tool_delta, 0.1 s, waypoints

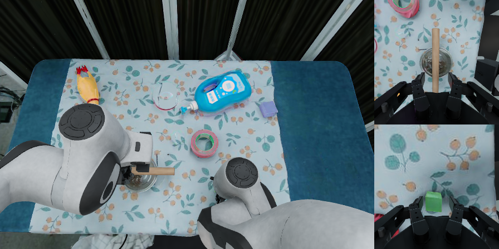R 119 817 84, 0 100 -1, -26 -1 -97, 56. L -163 652 138, 0 100 0, -1 0 -100, 51. Camera 844, 0 93 37, 100 0 0

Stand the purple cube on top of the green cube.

R509457450500500499502 L499500500500500500499
